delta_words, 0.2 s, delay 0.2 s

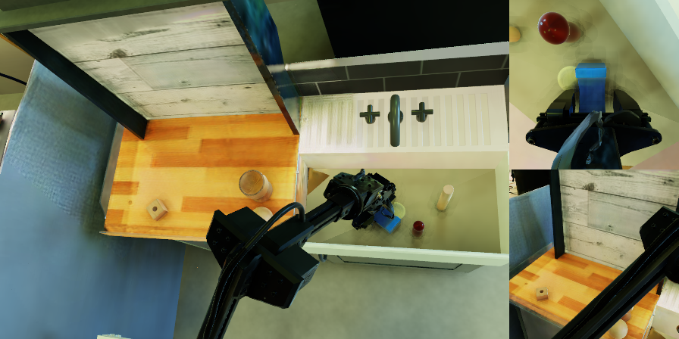R -22 775 166, 1 100 0, -73 1 -68, 45. Camera 792, -30 90 32, 95 31 0

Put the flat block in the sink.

R left 8 up 80 cw 1 open 1
